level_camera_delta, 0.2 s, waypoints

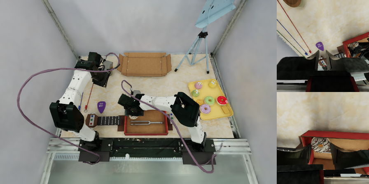R -71 915 358, -10 93 36, 99 11 -1, 66. L -251 772 494, 16 93 33, 91 0 -42, 24. Camera 960, -4 87 50, 100 4 0

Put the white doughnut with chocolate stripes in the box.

R501512501500500500490 L500500500500500500501
